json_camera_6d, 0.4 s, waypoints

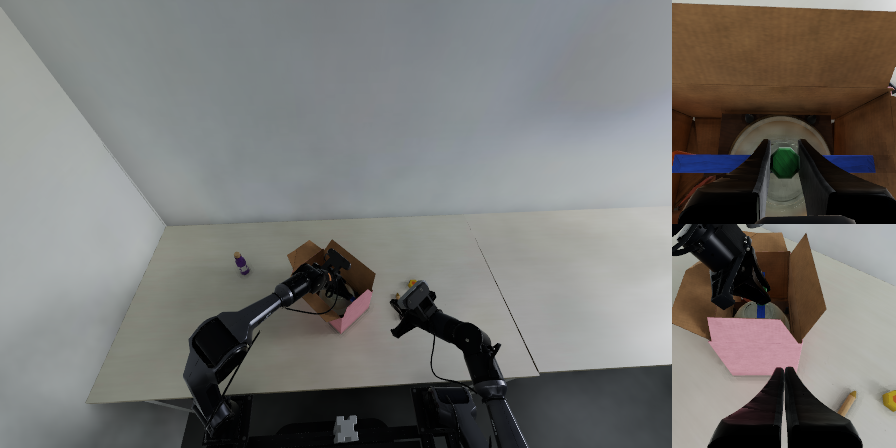R 169 228 763, -53 -7 84, 75 -51 43, 0. L 12 195 903, 37 25 89, 71 54 -45, 20. Camera 987, 2 -64 -77
{"right": {"position": [0.169, 0.228, 0.763], "rotation": [-0.398, -0.858, -0.326, 0.746, -0.509, 0.430], "gripper": 0.000}, "left": {"position": [0.012, 0.195, 0.903], "rotation": [0.593, -0.805, -0.026, 0.712, 0.540, -0.449], "gripper": 0.020}}

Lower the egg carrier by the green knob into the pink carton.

{"right": {"position": [0.169, 0.228, 0.763], "rotation": [-0.398, -0.857, -0.326, 0.745, -0.510, 0.430], "gripper": 0.000}, "left": {"position": [0.019, 0.201, 0.923], "rotation": [0.560, -0.824, -0.085, 0.719, 0.534, -0.444], "gripper": 0.000}}
